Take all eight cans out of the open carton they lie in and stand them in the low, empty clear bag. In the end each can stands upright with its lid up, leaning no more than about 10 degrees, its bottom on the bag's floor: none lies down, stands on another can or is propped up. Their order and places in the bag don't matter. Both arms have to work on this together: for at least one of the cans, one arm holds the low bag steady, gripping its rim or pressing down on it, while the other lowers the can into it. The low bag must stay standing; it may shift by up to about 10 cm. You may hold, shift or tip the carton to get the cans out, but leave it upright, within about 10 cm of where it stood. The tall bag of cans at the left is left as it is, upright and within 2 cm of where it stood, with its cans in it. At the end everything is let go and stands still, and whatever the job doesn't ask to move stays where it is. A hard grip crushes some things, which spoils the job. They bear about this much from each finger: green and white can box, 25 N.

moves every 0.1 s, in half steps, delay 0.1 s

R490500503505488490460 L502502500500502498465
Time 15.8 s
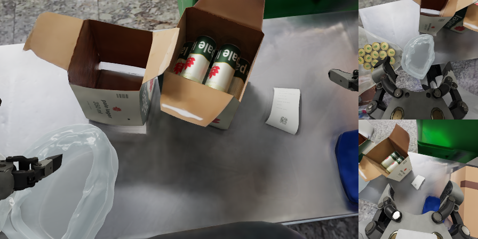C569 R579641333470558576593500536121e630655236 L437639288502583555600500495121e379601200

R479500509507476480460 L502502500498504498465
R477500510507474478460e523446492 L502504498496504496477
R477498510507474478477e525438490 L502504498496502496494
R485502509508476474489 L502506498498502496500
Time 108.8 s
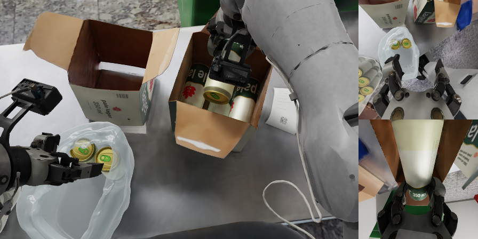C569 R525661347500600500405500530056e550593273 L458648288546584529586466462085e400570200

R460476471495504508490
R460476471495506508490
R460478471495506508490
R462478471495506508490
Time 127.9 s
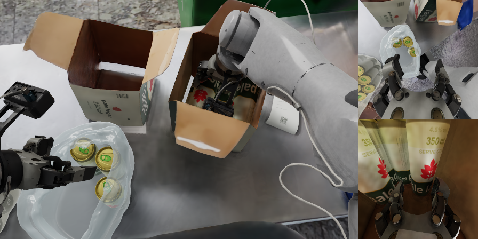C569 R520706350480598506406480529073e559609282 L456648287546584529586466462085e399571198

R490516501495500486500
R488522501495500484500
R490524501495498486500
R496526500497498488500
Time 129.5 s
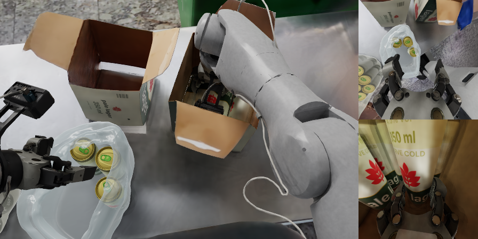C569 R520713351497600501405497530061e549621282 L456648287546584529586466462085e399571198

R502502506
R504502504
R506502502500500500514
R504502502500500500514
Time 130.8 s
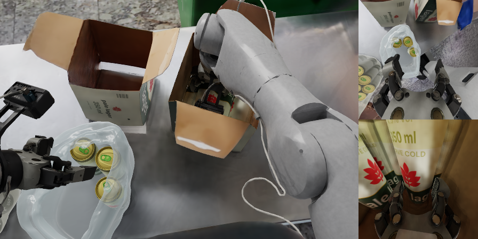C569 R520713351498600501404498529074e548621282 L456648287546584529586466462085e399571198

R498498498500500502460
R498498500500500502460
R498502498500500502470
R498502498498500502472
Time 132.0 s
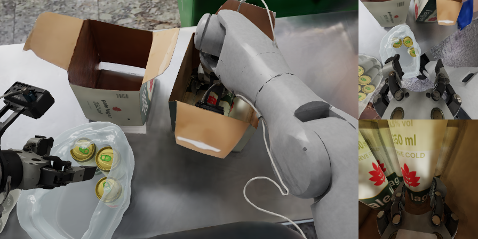C569 R520713350497600500404497529061e549620282 L456648287546584529586466462085e399571198

R499474508
R499472508
R499466508
R501460508
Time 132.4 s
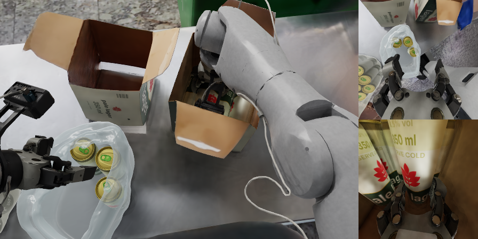C569 R520710350497600499404497529061e549618282 L456648287546584529586466462085e399571198

R503450508
R503442508
R505438508
R505440508
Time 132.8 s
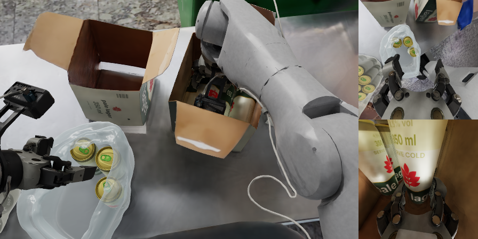C569 R520702350497600499404497529061e549613281 L456648287546584529586466462085e399571198

R507440509
R505440508502500498490
R505440510
R503440510
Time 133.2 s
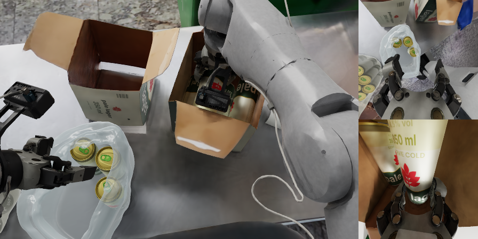C569 R521692349497600498404498529061e550607280 L456648287546584529586466462085e399571198

R503438508
R503438508504500498490
R504440506
R503440508506500498490
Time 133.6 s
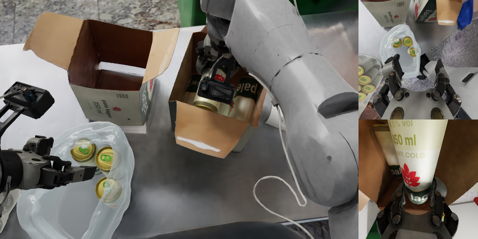C569 R521682349498600498404499529061e549603278 L456648287546584529586466462085e399571198

R503438508506502496490
R504440504506500496490
R504440506506500498490
R506440504
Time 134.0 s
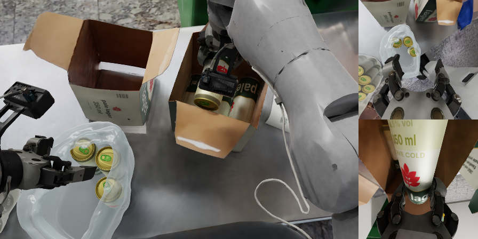C569 R522671349500600500404500530061e549598276 L456648287546584529586466462085e399571198

R504440506506500498490
R504438506506500498490
R502458506
R501478508
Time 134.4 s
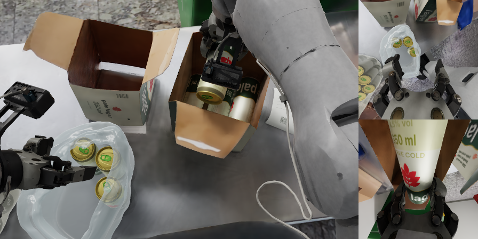C569 R523664349500600501405500530061e549596274 L456648287546584529586466462085e399571198

R500490504
R500490504
R500490504
R500488504
R500492504
R500494502
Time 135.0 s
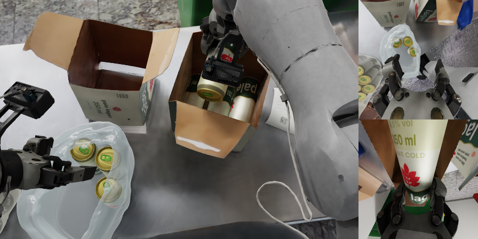C569 R523662350500600502405500530061e549595274 L456648287546584529586466462085e399571198

hold
hold
hold
hold
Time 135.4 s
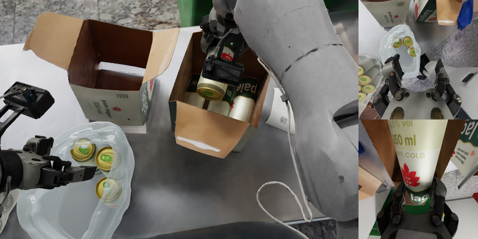C569 R523661350500600502405500530061e549594273 L456648287546584529586466462085e399571198

R479490485498502504490
R458478467495506508490
R445468458495508510490
R445468460495506510490
R447468460493506510490
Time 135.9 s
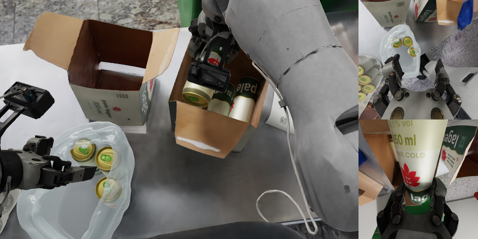C569 R514656343495600499406495535061e547590270 L456648287546584529586466462085e399571198

R447470458493508510490
R447474460493508512490
R447476460493508512490
R451480461491510513490
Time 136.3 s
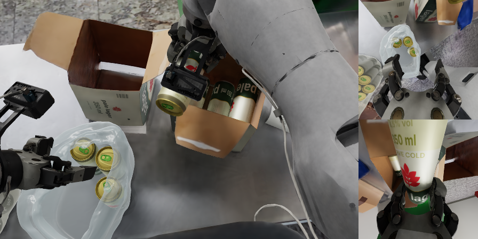C569 R504651335487599495410491541061e546586267 L456648287546584529586466462085e399571198

R451484461491512515490
R454492465489514517490
R456496465487514521490
R458504467484518523490
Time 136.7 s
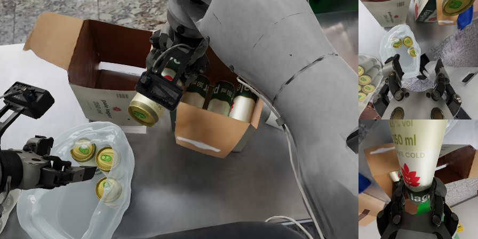C569 R494649328476597490415484550061e546584265 L456648287546584529586466462085e399571198

R464508467484520523490
R468514470485520521490
R464514467482522525490
R464516467482522527490
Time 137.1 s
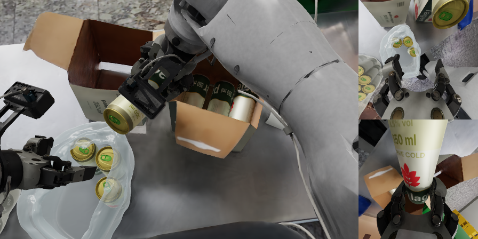C569 R486652321458589484427476564061e548581262 L456648287546584529586466462085e399571198

R464516467482522527490e501488488
R466514470480522525490e499490488
R466518470482520523490
R464518467482520525490
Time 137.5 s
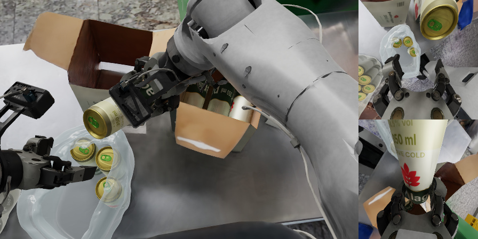C569 R478655315439577482443472577061e549578260 L456648287546584529586466462085e399571198

R464518467480522525490
R464516467482522525490e526498508
R464516467482522525490e531502512
R462512463480520527490
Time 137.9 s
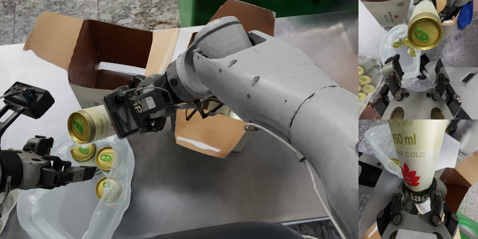C569 R469659309421560486464474590061e551578260 L456648287546584529586466462085e399571198

R467518462482516523490
R473520456487510515490
R479518454491506509490
R483512463496504506490e514502505
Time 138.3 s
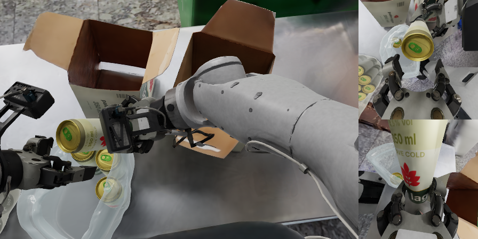C569 R464663301414550489475478594061e553578262 L456648287546584529586466462085e399571198

R488510469e518502507
R492504475496502504490
R493504479
R493502483
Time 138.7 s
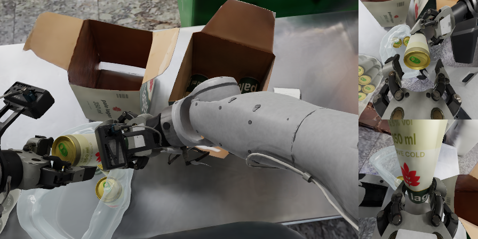C569 R462665296414550489476479595061e554578262 L456648287546584529586466462085e399571198

R493502485
R493502485
R495502488
R495502488
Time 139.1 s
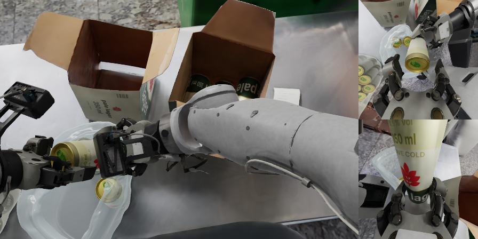C569 R461667293414550489476479595061e554578261 L456648287546584529586466462085e399571198

R495500490e508504507
R494498494e510504507
R496496498
hold
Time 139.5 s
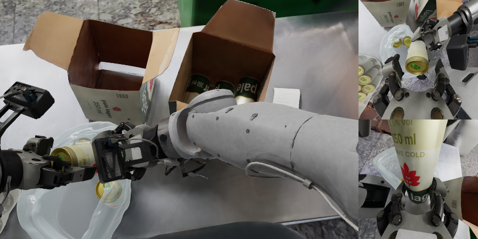C569 R461667292414550489476479595061e554578262 L456648287546584529586466462085e399571198

hold
R498496500
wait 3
L496504500500500500460
L492508501500500500460
L496506500500500500460
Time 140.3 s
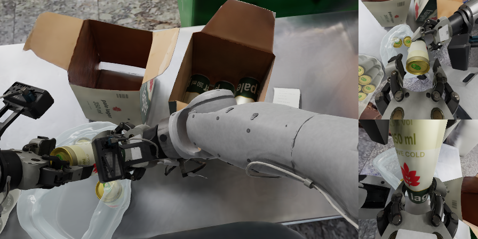C569 R461667292414549489476479595061e555578262 L455648287546584530586466462067e399572198

L500502500500500500472
L500502500500500500472
L500502500500500500472
R500498500500500502518
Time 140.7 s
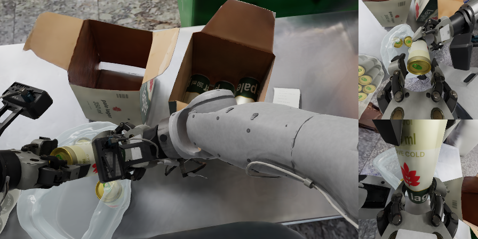C569 R461667292414549489476479595061e555578262 L455648287546584530586466462061e398572198

R500498500500500502518
R500502500500500500514
R502506498
R502506498
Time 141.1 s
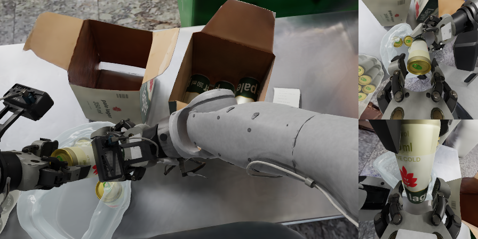C569 R460666292413548489476479595077e555578262 L455649287546584529586466462061e398572198

R502506498
R502504498
R508496499 L496498494
R514486501 L491498485
R518478505 L487500481498500502490
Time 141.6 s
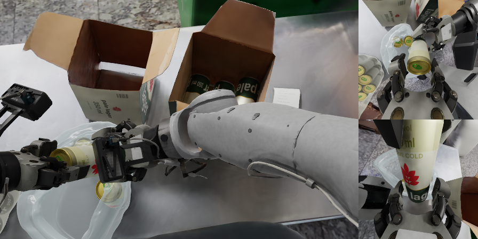C569 R461666292413548489476479595077e555578262 L454649286546584530586466462061e398572197

R518478505 L487502481496502506490
R518478503 L487504483493506516490
R518476503 L489506483489508521490
R518476505 L489508485486508527490
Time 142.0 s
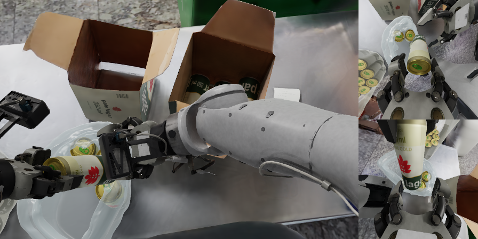C569 R465662292413549489476479595077e559575260 L452649282540588525587471461061e400571196

R518478507502498500500e526492496 L489510485484510531490
R519484509504496498495e524496498 L489510487484512533490
R517486513504496496495 L489508487484510533490
R519492517504496494500 L489510487484510529490
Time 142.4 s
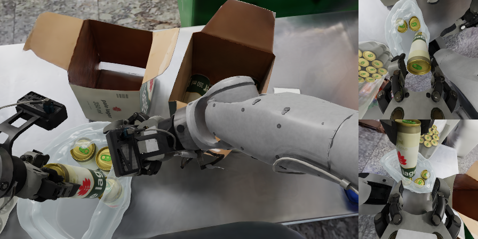C569 R469659293415551487473478594073e562574259 L449651279518598510589488457061e410563203

R521496519507494492500 L491512489486510527490
R521498521507494492500 L491516491488508523490
R519496521507494492500 L493518491491506517490
R521498521507492492500 L494522494493502512490
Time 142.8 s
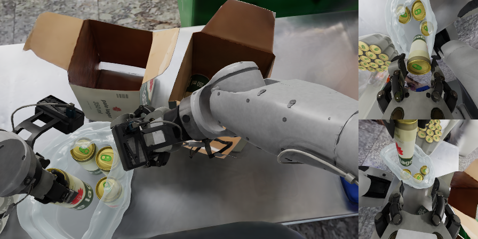C569 R473659297419556485467477591073e563574258 L447654277504600502588498452061e418560208

R521498521507492492500e515506509 L496524496495502508490
R519498521507494492500e515506509 L496526496
R517498519507494492500 L496528496
R519498519507492492500 L496528496
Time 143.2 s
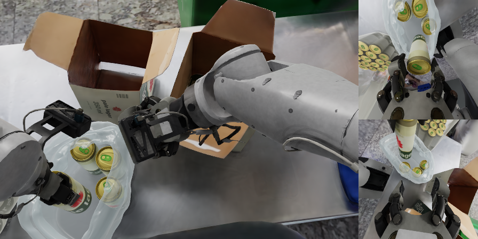C569 R477659300423562483461475589073e565574259 L447658277501600500587499451061e420560211

R521500521507492492500 L496530496
R521498521505494492500 L496530496
R519498519505494492500 L496528496
R519500519507494492500 L496528496
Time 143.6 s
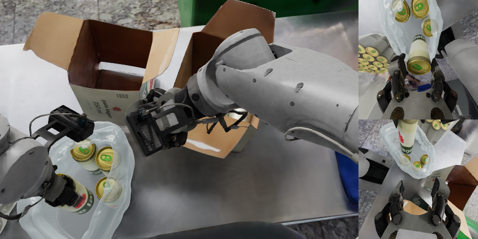C569 R481659303428567482454474585073e565575260 L447663277501600500587499451061e420560214

R519500519507492492500 L496528496
R519500519507492492500 L496530494
R519500521505494492500 L496530496
R521500519505494492500 L496528494
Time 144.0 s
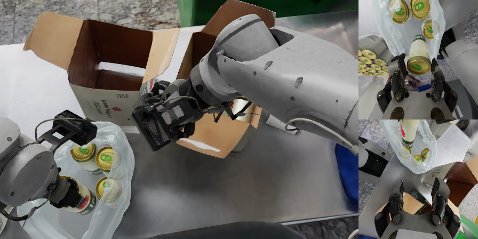C569 R485660307435573481447474580073e565576261 L447669277501600500587499451061e420561218

R521500519507492492500 L496528496
R519498519507492492500 L496528496
R517498519505494492500 L496530494
R517498519505492492500 L496530494
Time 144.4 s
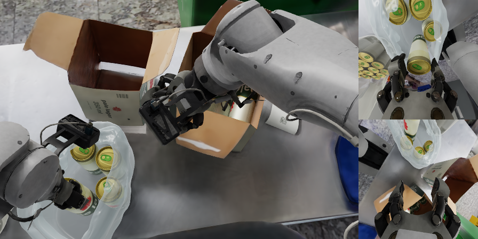C569 R489660311440578481441474577073e565577262 L447674277501600501587499451061e420562220

R519500517507492492500e482500499 L496528494
R517500517506494494500e476498496 L496528496
R521502519507492490500 L496528496
R521500519507492490500 L496530494
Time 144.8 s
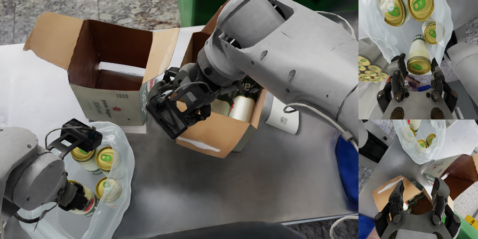C569 R493660314446582480435475572073e562577263 L447679277501600501587499451061e420563224

R519502519507492492500 L496530494
R519502517505492492500e474502498 L496528494
R519500517505494490500e468500496 L496528496
R523502522509494489500 L496528496
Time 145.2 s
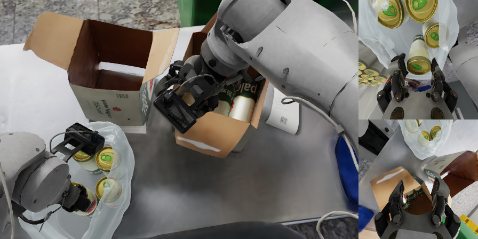C569 R497661317452586481430476567073e560578263 L447684277501600500587499451061e420565228

R519500519507492490500 L494530494
R519500517505492492500 L496530494
R519502517505492492500e470504498 L496528494
R521502519507492490500e466502494 L496528494
